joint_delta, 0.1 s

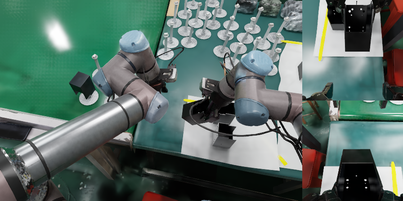R joints 79 -102 125 -113 -72 90, 404 -163 161, 5 29 -96, 98 -18 0, 63. L joints 47 -86 109 -122 -105 -123, 436 -5 183, -6 -28 -96, -98 18 0, 87. Camera 9 8 880, 53 4 -85, 2 -100 -4

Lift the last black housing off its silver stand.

R504498495501488505460 L495498495512513496501
